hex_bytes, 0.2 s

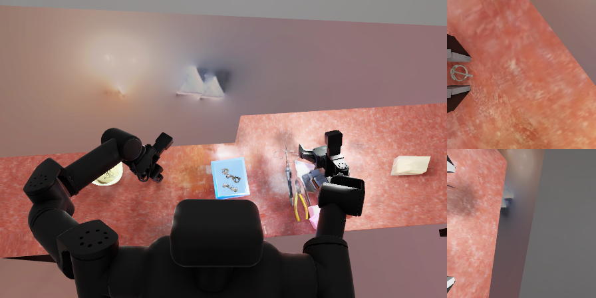R 339 1120 455, -18 57 80, 97 -2 23, 107. L -245 1244 355, 1 100 0, 84 -1 -54, 30. Camera 1259, 1 94 35, 100 -1 0

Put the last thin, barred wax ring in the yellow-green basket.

8008008008008008000007FF7FC832800800800B57
